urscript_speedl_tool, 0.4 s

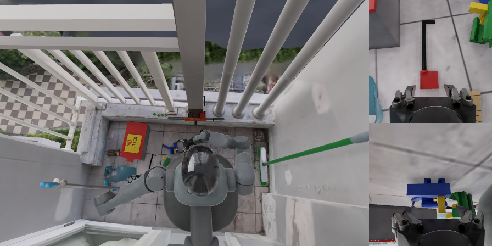R -183 1769 274, -83 51 -23, 27 -1 -96, 84. L -418 1809 61, 2 93 36, 98 6 -20, 58. Camera 1834, -6 96 27, 100 7 0

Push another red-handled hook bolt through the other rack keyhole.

speedl(in_tool([0.000, 0.000, 0.000, 0.00, 0.00, 0.00]), a=5) # right
rq_move(33) # right
speedl(in_tool([0.000, 0.001, 0.022, 0.00, 0.00, 0.00]), a=5) # left
rq_move(98) # left
